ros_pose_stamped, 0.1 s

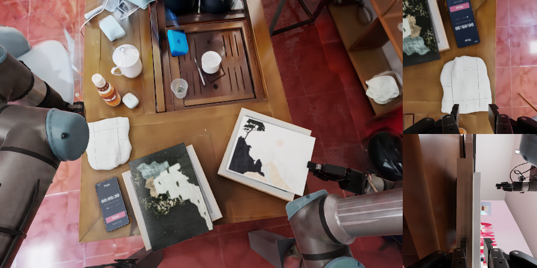R 295 -375 48, 46 89 -3, 1 3 100, 27. L 473 318 232, 1 0 -100, 0 100 0, 43. Camera 201 0 851, 30 -4 -95, -13 -99 0
right_pose: {position: {x: 0.2950, y: -0.3745, z: 0.0478}, orientation: {x: 0.171, y: 0.698, z: 0.675, w: 0.166}}
right_gripper: {position: 0.0269}
left_pose: {position: {x: 0.4726, y: 0.3183, z: 0.2321}, orientation: {x: -0.002, y: 1.000, z: 0.001, w: 0.003}}
left_gripper: {position: 0.0435}

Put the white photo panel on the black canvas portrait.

right_pose: {position: {x: 0.2964, y: -0.3717, z: 0.0479}, orientation: {x: 0.171, y: 0.699, z: 0.674, w: 0.166}}
right_gripper: {position: 0.0268}
left_pose: {position: {x: 0.4727, y: 0.3184, z: 0.2319}, orientation: {x: -0.002, y: 1.000, z: 0.001, w: 0.003}}
left_gripper: {position: 0.0440}
